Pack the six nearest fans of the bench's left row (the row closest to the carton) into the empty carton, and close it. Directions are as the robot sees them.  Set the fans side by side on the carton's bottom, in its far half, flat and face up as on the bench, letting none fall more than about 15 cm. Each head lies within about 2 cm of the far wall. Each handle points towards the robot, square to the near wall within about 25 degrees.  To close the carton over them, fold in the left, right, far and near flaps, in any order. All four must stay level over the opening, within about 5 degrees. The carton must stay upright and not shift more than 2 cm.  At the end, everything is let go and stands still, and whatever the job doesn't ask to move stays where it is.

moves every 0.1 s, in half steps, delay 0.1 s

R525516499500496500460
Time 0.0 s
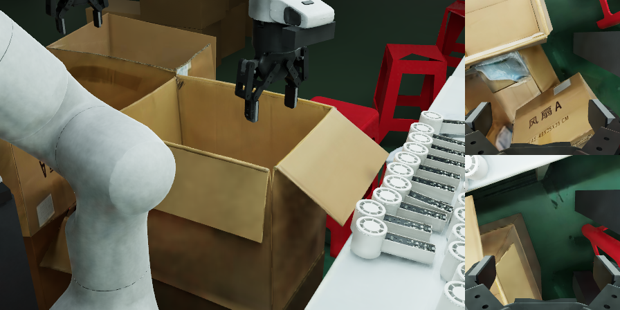C529 R514599466498600498427497432085e429511389 L408596578498600500427499431085e323512498

R550532500500490500460
R568544498500488500460
R566542499500488500466
R560536499502488499475
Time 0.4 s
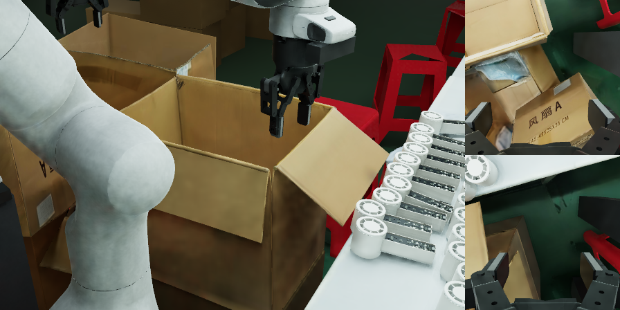C529 R525607466498600498432497427054e437507395 L408596578498600500427499431085e323512498

R560536497502488499484
R564540497500488500494
R565538499499488498500
R563538500500490500500
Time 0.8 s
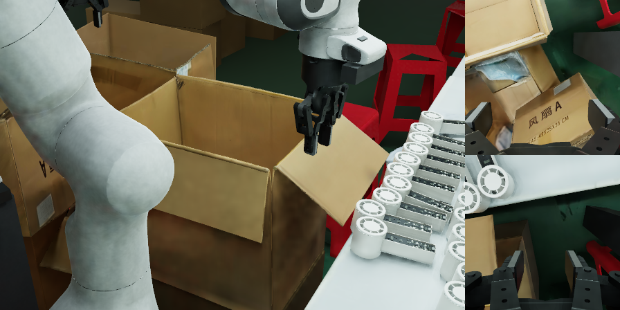C529 R535614465498600499438498422038e446504402 L408596578498600500427499431085e323512498

R562538498500490500500
R562538498500488500500
R563538500502488499500
R561540500502488499500
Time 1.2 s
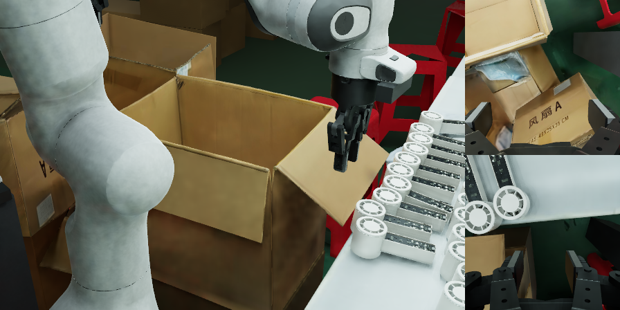C529 R550623465499600499446499416038e460504412 L408596578498600500427499431085e323512498

R563538500502488499500
R561538500500490500500
R561538500500490500500
R558536499500488500500
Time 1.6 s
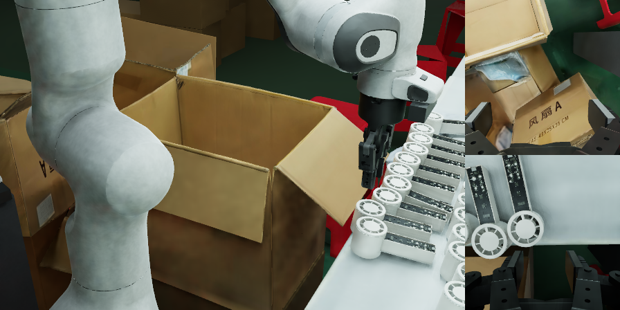C529 R560629465500600499452499412038e470505419 L408596578498600500427499431085e323512498

R550532500502490499500
R537524499502494501500
R529518500500494500500
R525514501
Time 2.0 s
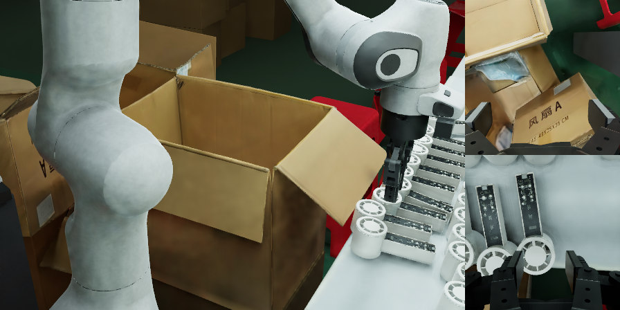C529 R569635464500600500457500410038e478508425 L408596578498600500427499431085e323512498

R523514501500496500500
R518512499
R515510500
R513508502500498500500
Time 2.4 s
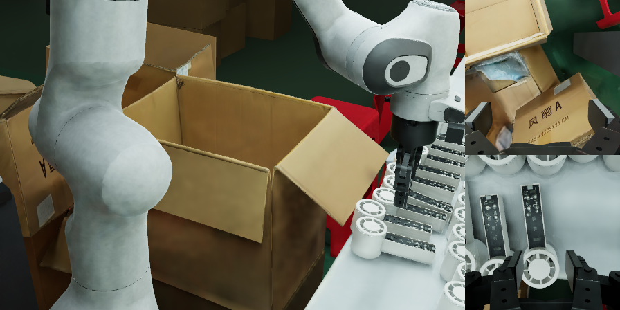C529 R574638464500600500459500409038e482510428 L408596578498600500427499431085e323512498

R513510502500496500500
R515510502
R513508500
R506504500
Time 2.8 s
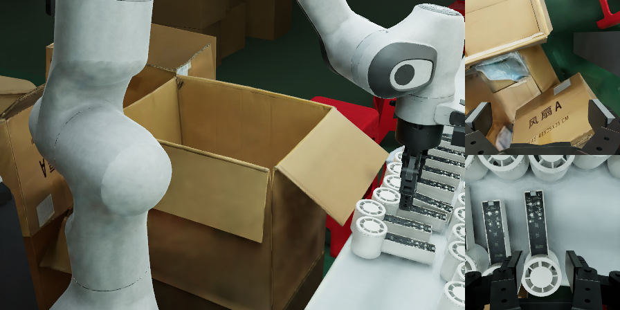C529 R576640464500600499461499408038e484511429 L408596578498600500427499431085e323512498

hold
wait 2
R507530502502494499500
R516558504502490499500
R522580504500488500500
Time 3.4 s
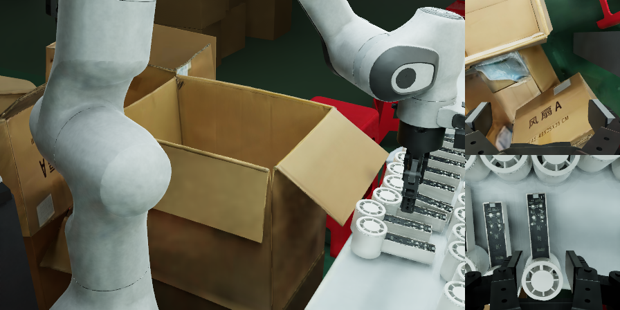C529 R577643464500600500463500407038e486513430 L408596578498600500427499431085e323512498

R518572505500492500500
R512554505
R506544500500496500500
R504540501
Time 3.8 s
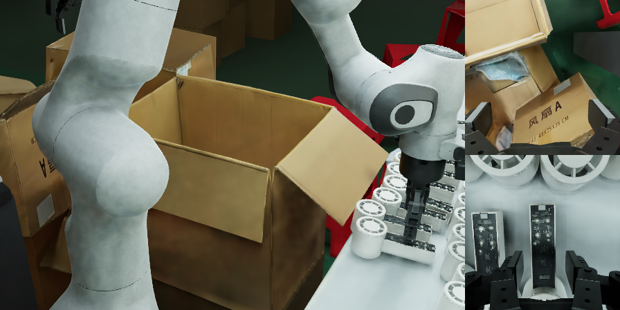C529 R580657464500600500468500405038e495519436 L408596578498600500427499431085e323512498

R506530505
R505522503
R504518501
R502516501
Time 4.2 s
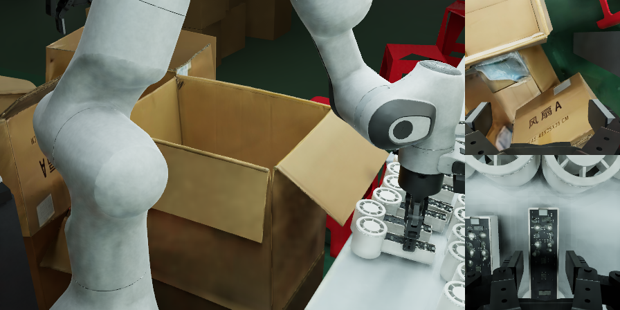C529 R580663465500600500469500405038e498522438 L408596578498600500427499431085e323512498

R501516502
R501514502
R502514499
R502516501
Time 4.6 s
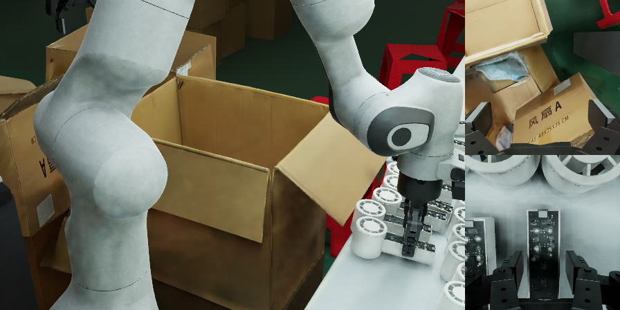C529 R580666465500600500469500405038e500524439 L408596578498600500427499431085e323512498

R502510501
R502504501
hold
R501500502500500500462
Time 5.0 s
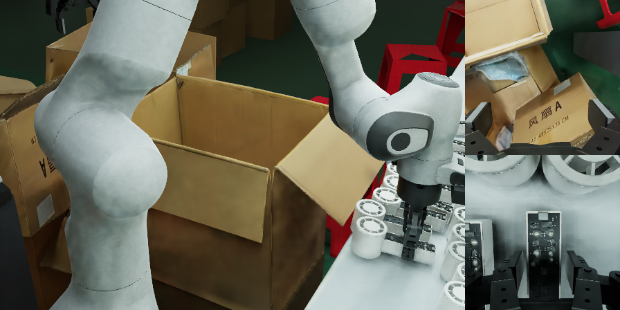C529 R580667465500600500469500405038e501524439 L408596578498600500427499431085e323512498

R500500500500500500462
R500500500500500500466
R500500500500500500474
R500500500500500500474
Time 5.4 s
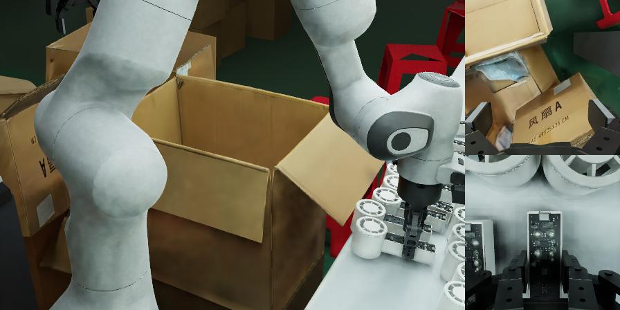C529 R581667465500600500469500405026e500524439 L408596578498600500427499431085e323512498

R500500500500500500474
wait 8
R499474498
R499446498
R496404499
R492384500500502500490
R476396526498516501490
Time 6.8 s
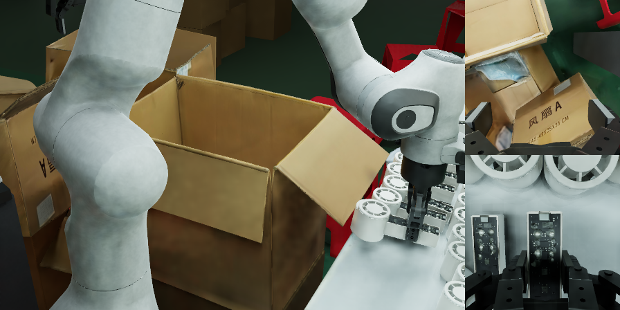C529 R580654465500600501469501405026e495519436 L408596578498600500427499431085e323512498

R463416551498528501490
R453436573498530501490
R453438573498532501490
R468450545498526501490
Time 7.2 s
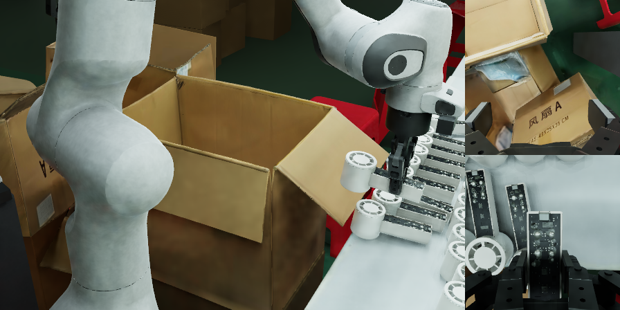C529 R573637477499600501451501413026e484512432 L408596578498600500427499431085e323512498

R480466531498516499490
R493490511499508498490
hold
R501498496
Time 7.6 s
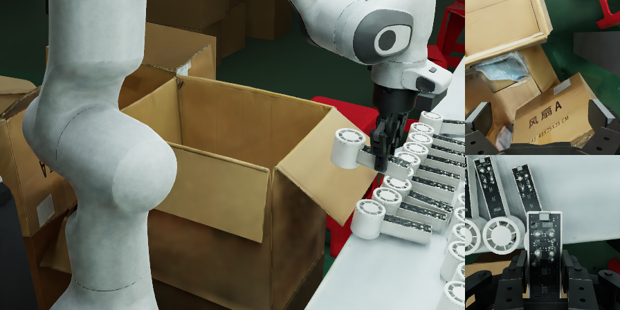C529 R569632483500600500443500418026e480510431 L408596578498600500427499431085e323512498

R501496498
hold
hold
hold
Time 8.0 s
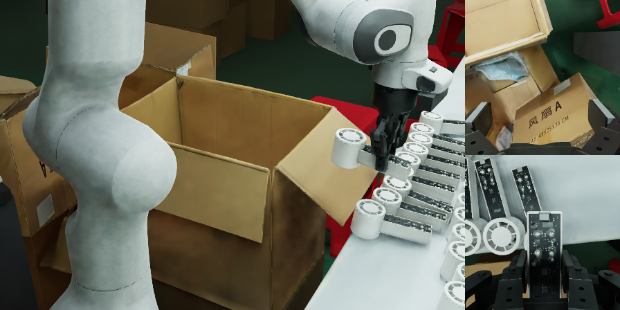C529 R569631483500600500443500418026e479510431 L408596578498600500427499431085e323512498

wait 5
R485500526500512500490
R468500552500526500490
R463500557500524500490
R468500552498526501490
R472500546500530500490
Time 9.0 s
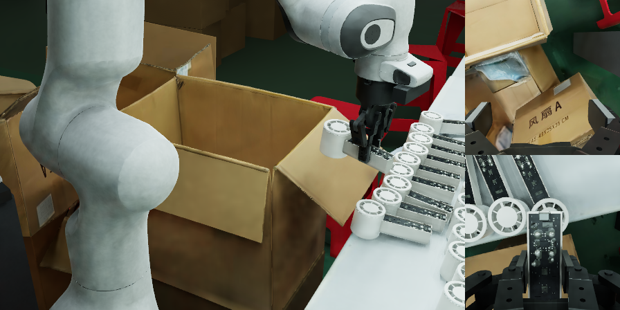C529 R563631492500600500430500428026e478510433 L408596578498600500427499431085e323512498

R474500545500524500490
R468502553500524500490
R471502550500530500490
R474500545500524500490
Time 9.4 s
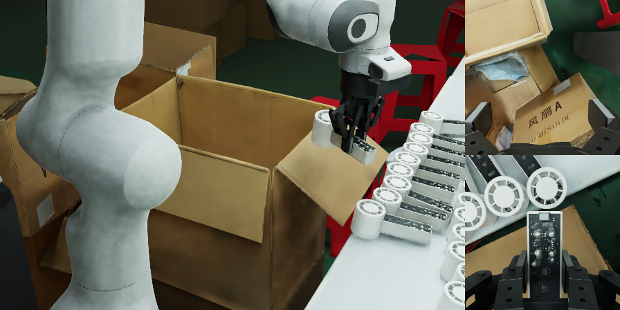C529 R557631501500600500417500444026e477510435 L408596578498600500427499431085e323512498

R469500551498524501490
R471500550498532501490
R476500545500524500490
R471502549500522500490
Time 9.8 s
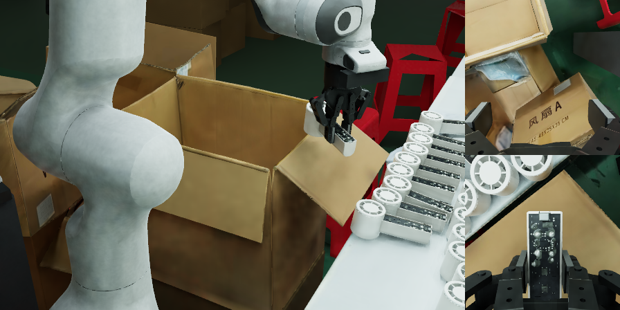C529 R550631511500600500408500462026e476511438 L408596578498600500427499431085e323512498

R472502546500530500490
R474500545500524500490
R469500549500524500490
R473500548500530500490
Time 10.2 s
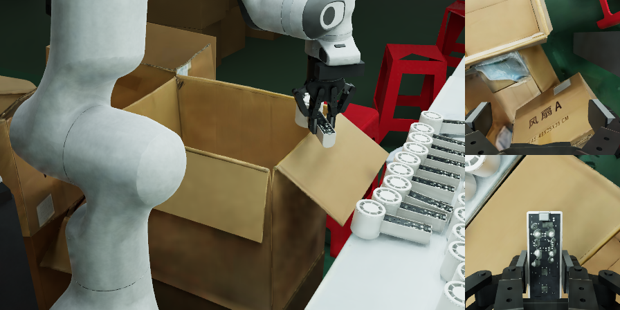C529 R543631521500600500402500482026e475512442 L408596578498600500427499431085e323512498

R476500545500522500490
R469502551499524502490
R471502550499532502490
R474500545500524500490
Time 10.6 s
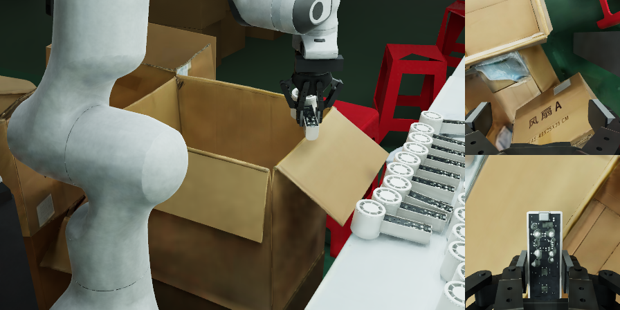C529 R538631530500600500400500500026e474513445 L408596578498600500427499431085e323512498

R469504551500522500490
R471506549500530500490
R477504547500524500490
R471514550500522500490
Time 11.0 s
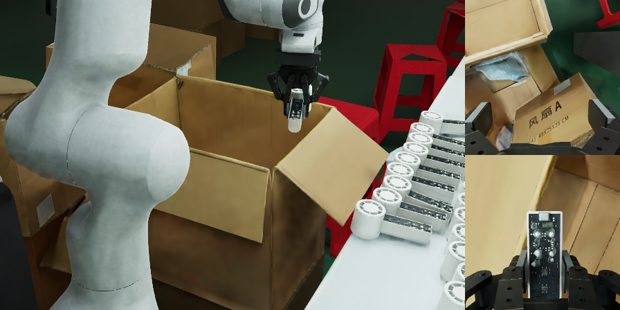C529 R531631541501600500402500521026e474516451 L408596578498600500427499431085e323512498

R473524550501528502490
R475526549501524502490
R478540546500520500490
R486550538500520500490
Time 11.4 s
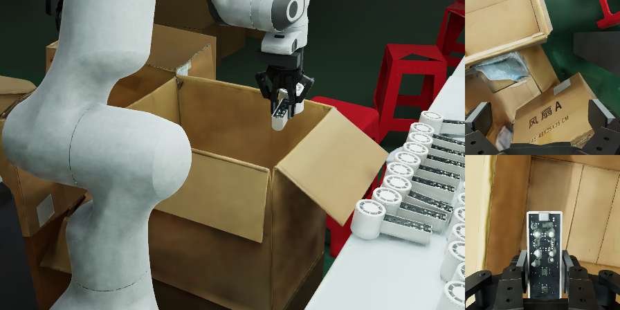C529 R526636549500600500407500536026e474520457 L408596578498600500427499431085e323512498

R488562537502518499490
R492568530502512499490
R498566520502508499490
R503568511500506500490
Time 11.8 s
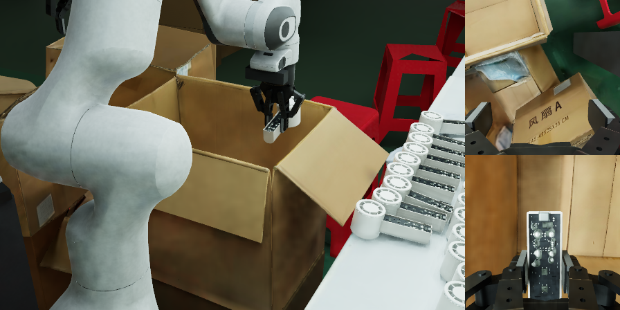C529 R524650555501600500412501547026e475527465 L408596578498600500427499431085e323512498

R508572512500506500490
R505572511
R505570511502504501490
R505570509
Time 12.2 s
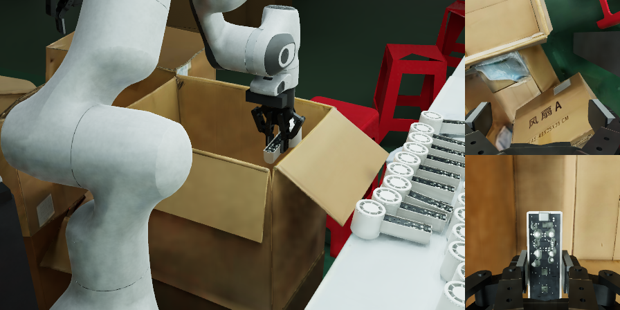C529 R525663556501600500413501550026e477534471 L408596578498600500427499431085e323512498

R507572508502504501490
R507572510
R505570511502504499490
R505570511
